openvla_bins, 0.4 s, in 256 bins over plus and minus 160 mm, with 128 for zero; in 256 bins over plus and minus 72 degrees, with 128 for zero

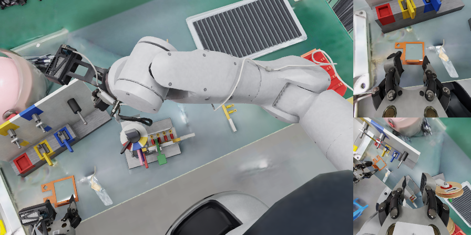R -171 -61 668, -53 2 85, 37 -90 25, 38. L -318 236 827, -24 -62 75, 96 -27 8, 50. Camera 891, 0 -25 -97

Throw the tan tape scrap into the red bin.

95 199 147 120 132 119 81 131 136 119 128 128 128 117
